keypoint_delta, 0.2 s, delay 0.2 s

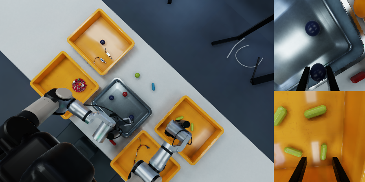R 226 1138 -175, 6 100 -6, -74 0 -67, 55. L -125 1143 -140, 17 99 2, 13 0 -99, 33. Camera 1190, 0 100 5, 100 0 0

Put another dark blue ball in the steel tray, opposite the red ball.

R500525501503500502497500496 L500517500497500511500500491
